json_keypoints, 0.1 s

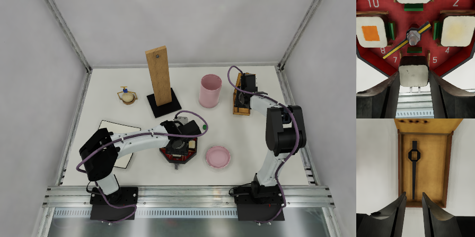R 439 -286 57, 62 -9 -78, -13 -99 1, 21. L 174 33 82, 30 -1 -95, -9 -100 -2, 41. Camera -160 2 970, 49 3 -87, 0 -100 -3
{"right": {"points": [365.1, -275.2, 150.7, 441.6, -265.3, 56.5, 436.4, -305.7, 56.9]}, "left": {"points": [137.7, 34.6, 196.0, 171.2, 3.1, 81.1, 176.8, 63.5, 82.2]}}

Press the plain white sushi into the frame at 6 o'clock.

{"right": {"points": [365.1, -275.2, 150.9, 441.6, -265.4, 56.8, 436.5, -305.6, 57.1]}, "left": {"points": [138.6, 34.8, 192.1, 173.4, 23.3, 77.4, 175.2, 43.2, 77.7]}}
